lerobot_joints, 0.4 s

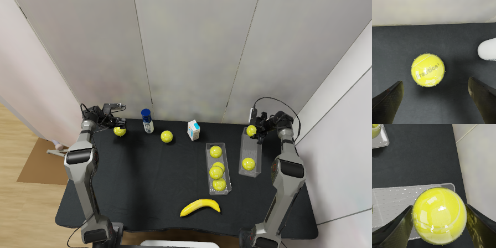R joints -12 124 -107 20 62 -99, 504 -348 128, 31 25 -92, 94 -20 26, 64. L joints 13 128 -104 -17 55 23, 514 368 99, 32 -17 -93, -6 -98 16, 92. Camera -91 0 1060, 55 0 -83, 4 -100 2
{"right_j1.pos": -12.4, "right_j2.pos": 124.0, "right_j3.pos": -107.3, "right_j4.pos": 19.9, "right_j5.pos": 62.5, "right_j6.pos": -99.4, "right_grip.pos": 64, "left_j1.pos": 12.5, "left_j2.pos": 127.9, "left_j3.pos": -104.3, "left_j4.pos": -17.3, "left_j5.pos": 55.0, "left_j6.pos": 23.0, "left_grip.pos": 92}

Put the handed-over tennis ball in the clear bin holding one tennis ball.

{"right_j1.pos": -12.8, "right_j2.pos": 123.8, "right_j3.pos": -107.0, "right_j4.pos": 19.1, "right_j5.pos": 61.5, "right_j6.pos": -99.3, "right_grip.pos": 49, "left_j1.pos": 12.6, "left_j2.pos": 128.1, "left_j3.pos": -104.2, "left_j4.pos": -16.7, "left_j5.pos": 53.4, "left_j6.pos": 23.3, "left_grip.pos": 93}
